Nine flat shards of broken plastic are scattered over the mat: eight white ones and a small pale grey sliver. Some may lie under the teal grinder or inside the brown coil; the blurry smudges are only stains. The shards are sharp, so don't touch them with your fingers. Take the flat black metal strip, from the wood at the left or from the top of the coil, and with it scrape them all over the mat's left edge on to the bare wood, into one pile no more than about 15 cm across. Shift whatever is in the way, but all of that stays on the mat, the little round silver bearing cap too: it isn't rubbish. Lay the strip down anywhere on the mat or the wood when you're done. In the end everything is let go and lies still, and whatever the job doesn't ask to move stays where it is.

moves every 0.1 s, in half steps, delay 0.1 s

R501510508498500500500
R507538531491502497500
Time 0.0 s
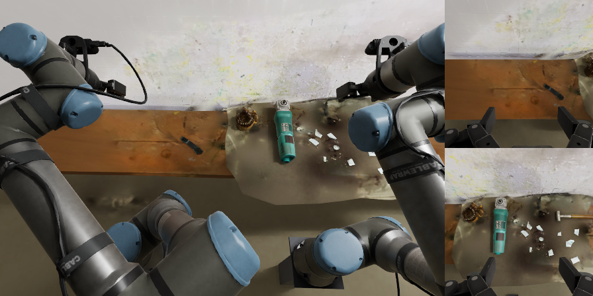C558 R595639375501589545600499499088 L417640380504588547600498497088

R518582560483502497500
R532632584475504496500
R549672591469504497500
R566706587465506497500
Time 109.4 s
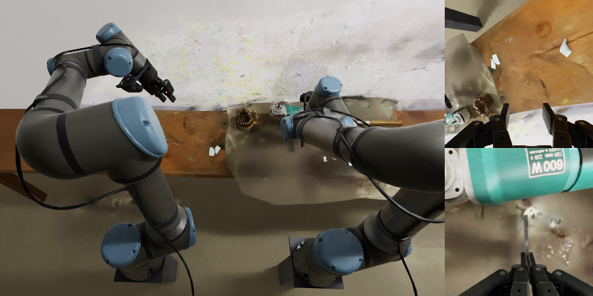C558 R589728404498599510599503490005 L448690422542590493418541541051

R725492428501506508496
R715490413503506508496
R698492397505506505496
R679490390507506505496
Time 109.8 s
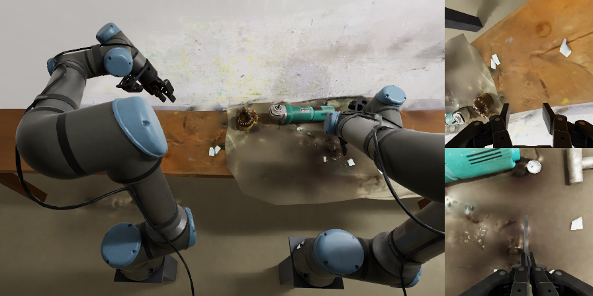C558 R630726390494599511599508486005 L448690422542590493418541541051

R658490386507506505496
R636492385507506505496
R615490393507506503496
R594492402506504501496
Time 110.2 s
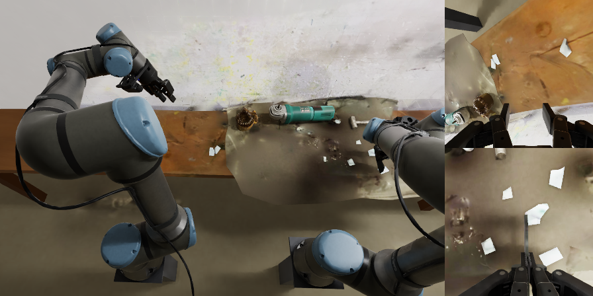C558 R657725370491598516598511483005 L448690422542590493418541541051

R572494416504504501496
R551494439
R531496463504502499496
R514498484
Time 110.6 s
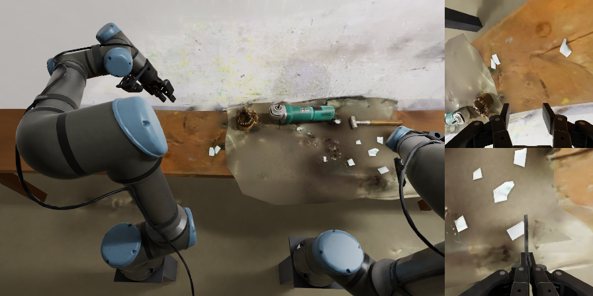C558 R670724356491598518597512481005 L448690422542590493418541541051

R503500495
hold
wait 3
R510524523500494500496
R525572565500484500496
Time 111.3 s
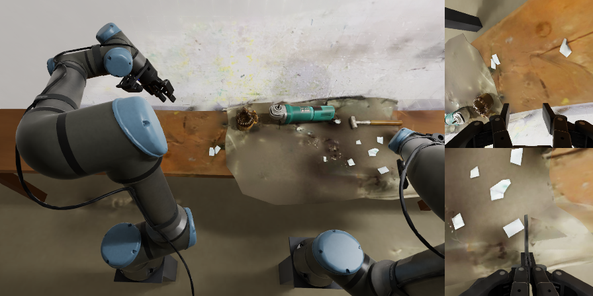C558 R671724355492598520597512481005 L448690422542590493418541541051

R529596582500480500496
R519566556500486500496
R505522517
hold
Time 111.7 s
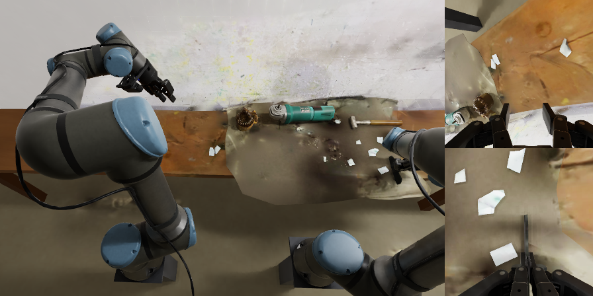C558 R675736365490598519599512490005 L448690422542590493418541541051

hold
hold
R500500502500500500514
hold
R500504502
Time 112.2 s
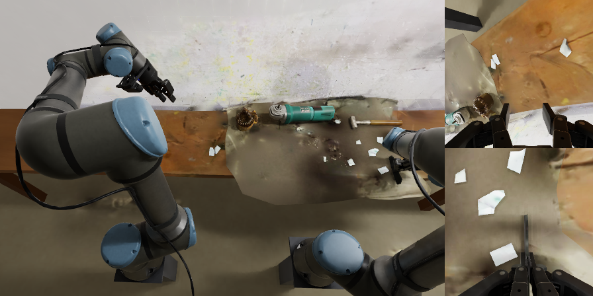C558 R675736366490598519599512490015 L448690422542590493418541541051

R498508500498500500491
R498508500500500500487
R500504498500500500488
hold
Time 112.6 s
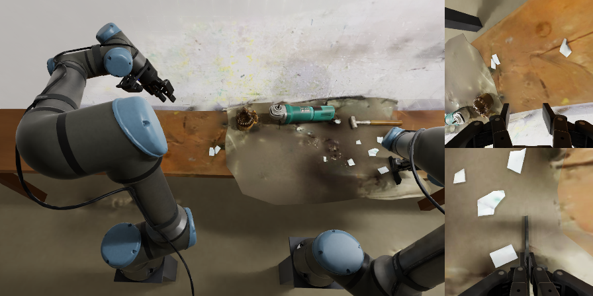C558 R675737366490598519599512490006 L448690422542590493418541541051

hold
R488502500
R476502502498502500500
R466500503
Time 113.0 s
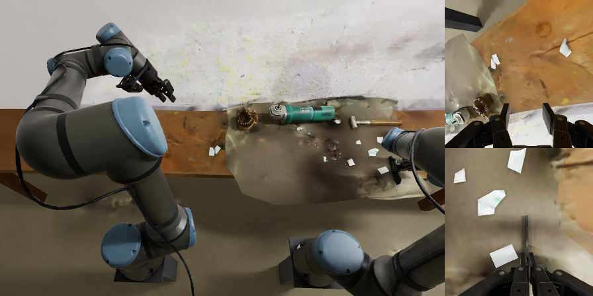C558 R674737366490598519599512490006 L448690422542590493418541541051

R466498503500504500495
R466498503502502500514
R466498505
R466498505500502500500
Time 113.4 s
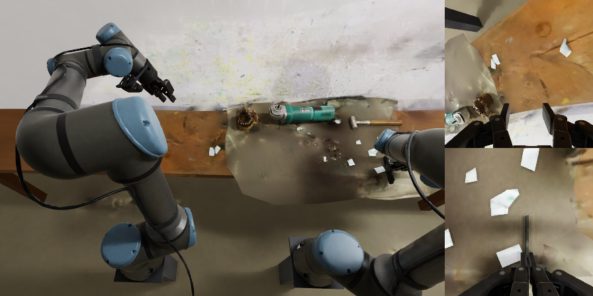C558 R668737366490598519599512488010 L448690422542590493418541541051

R470498505500504500491
R470498503500504500486
R470498505500502500486
R466498505
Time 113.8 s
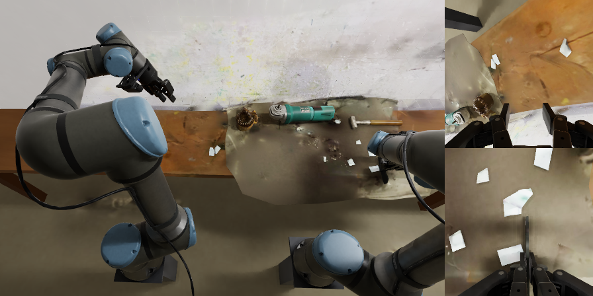C558 R662737367490598519598512486006 L448690422542590493418541541051

R466498505500502500500
R466498505
R466498505502504500500
R468498505
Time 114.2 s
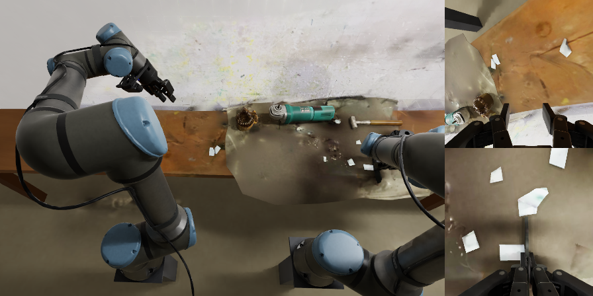C558 R655737368490598519598513485005 L448690422542590493418541541051

R470498505
R471498507500502500495
R469498507500504500514
R467498507
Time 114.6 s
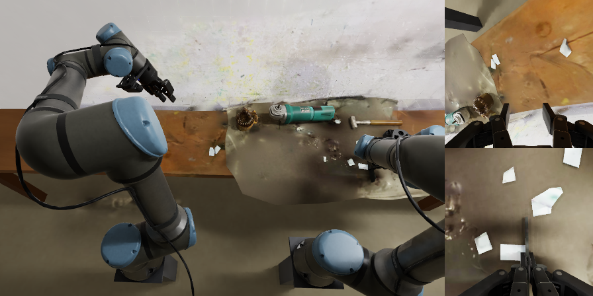C558 R650737369491598519598513483005 L448690422542590493418541541051

R468498505
R468500505500502498490
R466500505500504498486
R467500507500504500487
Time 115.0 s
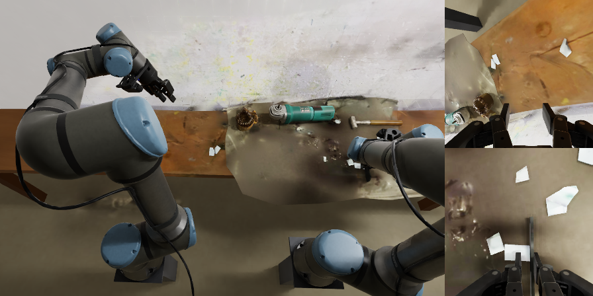C558 R645737370491598519598512482012 L448690422542590493418541541051

R471498507
R471498507
R469498507500502500500
R467498507
